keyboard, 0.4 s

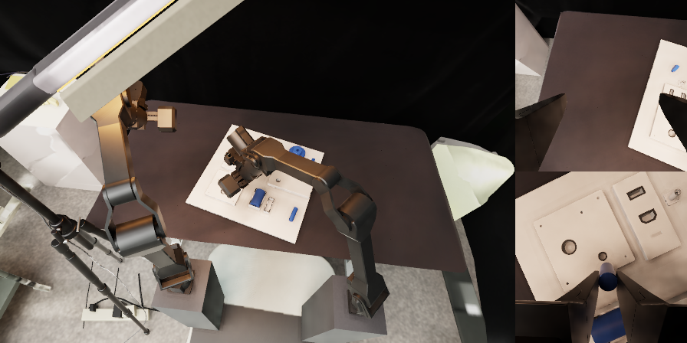R -28 769 487, -27 92 27, 74 2 68, 13. L -280 566 533, 0 82 58, 100 0 1, 86. Camera 848, 2 83 56, 100 -3 0

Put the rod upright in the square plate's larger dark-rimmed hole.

R> a48 f10 s12 i2 q5 j2 x13
